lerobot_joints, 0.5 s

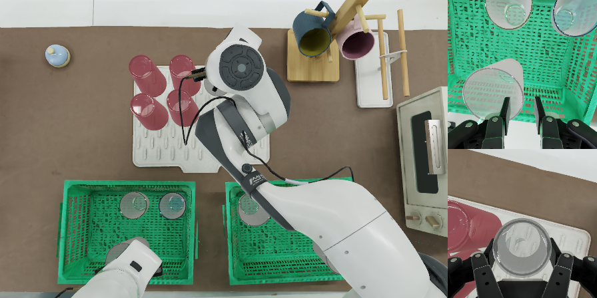R joints 24 43 7 -66 -12 130 21, 747 -14 130, 37 10 -92, 26 -97 -1, 68. L joints -15 -39 -30 -148 -16 111 -34, 266 175 168, 0 7 -100, 9 -99 -7, 31. Camera 453 -16 879, 11 -2 -99, -1 -100 2
{"right_j1.pos": 23.6, "right_j2.pos": 43.0, "right_j3.pos": 6.6, "right_j4.pos": -66.1, "right_j5.pos": -12.2, "right_j6.pos": 130.5, "right_j7.pos": 20.6, "right_grip.pos": 78, "left_j1.pos": -14.9, "left_j2.pos": -38.7, "left_j3.pos": -29.6, "left_j4.pos": -148.0, "left_j5.pos": -15.7, "left_j6.pos": 110.9, "left_j7.pos": -33.7, "left_grip.pos": 36}

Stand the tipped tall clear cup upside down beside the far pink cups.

{"right_j1.pos": 23.7, "right_j2.pos": 42.7, "right_j3.pos": 6.4, "right_j4.pos": -67.3, "right_j5.pos": -12.6, "right_j6.pos": 131.3, "right_j7.pos": 21.1, "right_grip.pos": 32, "left_j1.pos": -14.9, "left_j2.pos": -36.7, "left_j3.pos": -31.4, "left_j4.pos": -152.4, "left_j5.pos": -16.7, "left_j6.pos": 117.2, "left_j7.pos": -33.7, "left_grip.pos": 36}
